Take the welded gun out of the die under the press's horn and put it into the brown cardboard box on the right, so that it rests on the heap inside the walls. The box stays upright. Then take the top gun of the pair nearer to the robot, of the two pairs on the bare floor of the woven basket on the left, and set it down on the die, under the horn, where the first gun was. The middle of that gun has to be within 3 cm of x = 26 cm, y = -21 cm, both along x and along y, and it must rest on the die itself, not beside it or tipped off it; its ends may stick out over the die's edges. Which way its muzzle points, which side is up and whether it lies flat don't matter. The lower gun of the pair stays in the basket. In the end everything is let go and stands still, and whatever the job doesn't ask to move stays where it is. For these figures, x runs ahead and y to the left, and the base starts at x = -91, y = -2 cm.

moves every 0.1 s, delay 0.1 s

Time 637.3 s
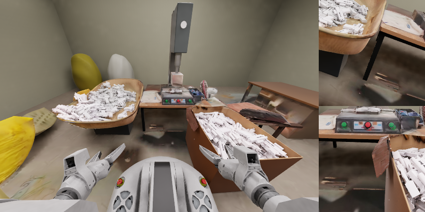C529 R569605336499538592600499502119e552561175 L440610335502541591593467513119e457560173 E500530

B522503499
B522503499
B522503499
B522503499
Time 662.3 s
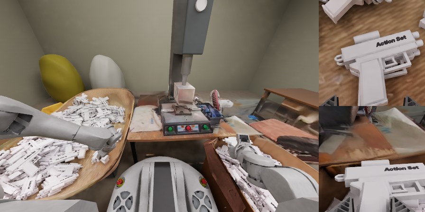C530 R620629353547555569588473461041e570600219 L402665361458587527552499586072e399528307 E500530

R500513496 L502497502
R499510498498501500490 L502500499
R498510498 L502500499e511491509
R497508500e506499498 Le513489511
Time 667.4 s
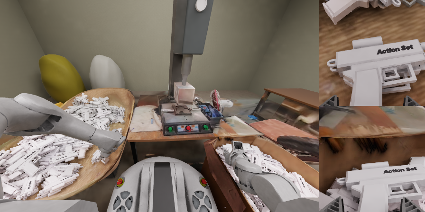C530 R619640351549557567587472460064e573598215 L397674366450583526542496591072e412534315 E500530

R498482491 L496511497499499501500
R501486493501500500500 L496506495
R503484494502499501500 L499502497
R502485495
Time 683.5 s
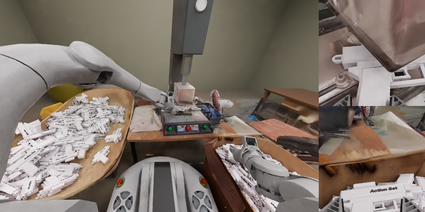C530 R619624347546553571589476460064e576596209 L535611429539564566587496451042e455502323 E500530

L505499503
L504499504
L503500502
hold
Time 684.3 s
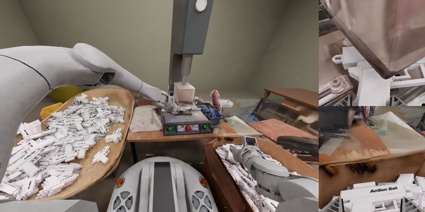C530 R619624347546553571589476460064e576596209 L537611430541564565587496450042e457503323 E500530

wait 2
L501499502
L502500504501501500490
L503500504
L502501504
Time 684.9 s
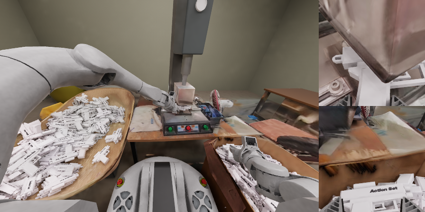C530 R619624347546553571589476460064e576596209 L537611431541564565586496449042e458503323 E500530

L502501504
L502501504
L502501504
L502501504
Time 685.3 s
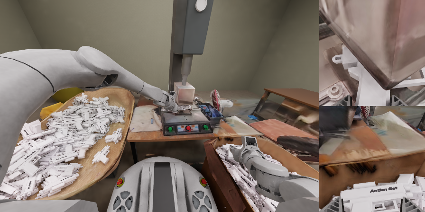C530 R619624347546553571589476460064e576596209 L538611433541563566586497449042e459504323 E500530

L503501504
L503501504
L503501504500500501490
L503501503
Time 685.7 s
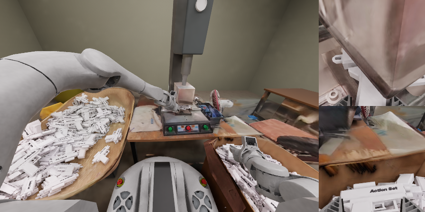C530 R619624347546553571589476460064e576596209 L539611435541563566586497449042e461506323 E500530

L503501503
L503501503
L503501504
L502501503500501499490
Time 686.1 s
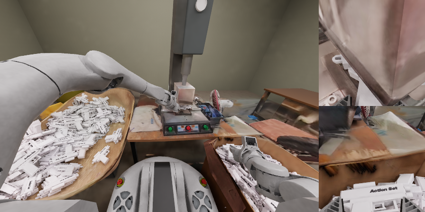C530 R619624347546553571589476460064e576596209 L540611436541564566586498449042e463507323 E500530

L502501503
L501501506
L501501506
L502502503
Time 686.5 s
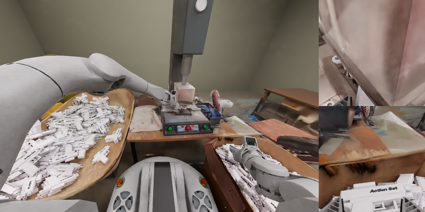C530 R619624347546553571589476460064e576596209 L541611438542563565585497448042e464509323 E500530

L502503503
L502504503
L501505503
L501504502
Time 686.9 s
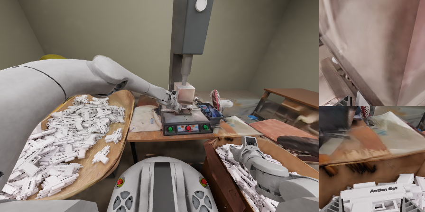C530 R619624347546553571589476460064e576596209 L542612439542563565585497448042e466510323 E500530

L500505501
L499506500
L499506500
L500504501
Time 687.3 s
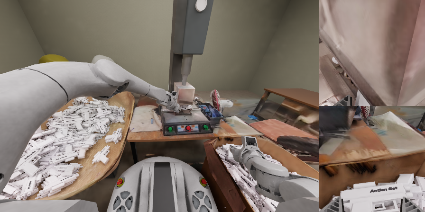C530 R619624347546553571589476460064e576596209 L543614440542563565585497448042e467512323 E500530

L500504502
L499505501
L499505501
L499505501
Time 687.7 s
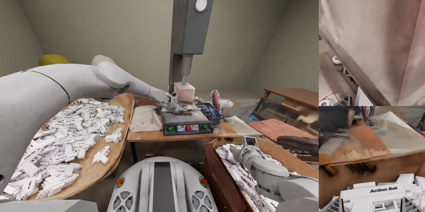C530 R619624347546553571589476460064e576596209 L543616440542563565585497448042e468514323 E500530

L499505501
L499505501
L500500500
L500500500
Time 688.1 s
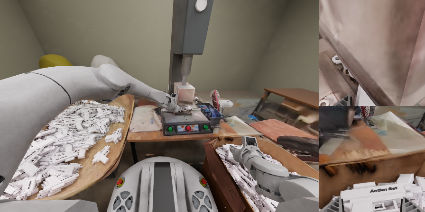C530 R619624347546553571589476460064e576596209 L543617440542563565585497448042e468515323 E500530

hold
hold
L499500500500500500516
L499501500500500500516
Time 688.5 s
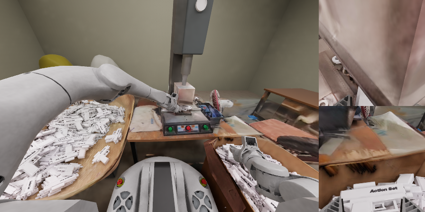C530 R619624347546553571589476460064e576596209 L543617440542563565585497448042e468515323 E500530

L499501500500500500514
hold
hold
hold
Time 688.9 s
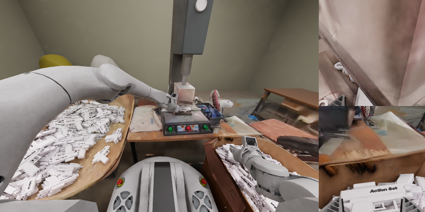C530 R619624347546553571589476460064e576596209 L543617440542563565585497448055e467513323 E500530

hold
L496496496
L494492491
L488482484
L484474480
L483469480
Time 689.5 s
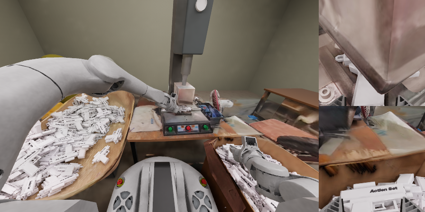C530 R619624347546553571589476460064e576596209 L540614434542564565585497448055e462508323 E500530

L483470480
L486476485e472478496
L489481490e478486497
L493491495
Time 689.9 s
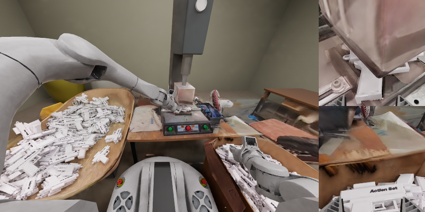C530 R619624347546553571589476460064e576596209 L535605426542563565585497448055e451498322 E500530

L497495500
L499496501
L500497501
L500497502
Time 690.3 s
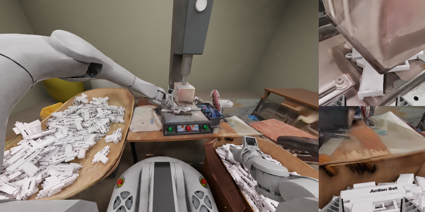C530 R619624347546553571589476460064e576596209 L534604425542563565585497448055e449496322 E500530

L500497502
L500497502
L500497502
L500497502
L500497502
L500498501
hold
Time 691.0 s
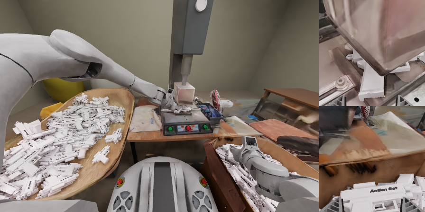C530 R619624347546553571589476460064e576596209 L533603425542563565585497448055e449496322 E500530

hold
hold
hold
hold
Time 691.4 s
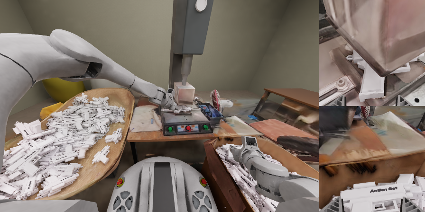C530 R619624347546553571589476460064e576596209 L533603425542563565585497448055e449496322 E500530

hold
hold
hold
hold
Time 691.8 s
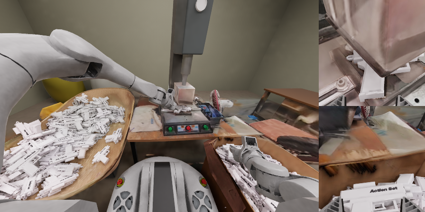C530 R619624347546553571589476460064e576596209 L533603425542563565585497448055e449496322 E500530

hold
hold
hold
hold
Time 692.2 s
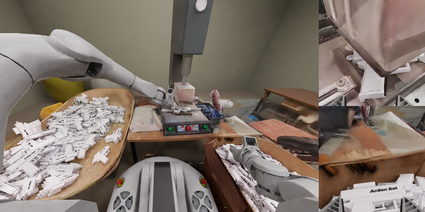C530 R619624347546553571589476460064e576596209 L533603425542563565585497448055e449496322 E500530

done
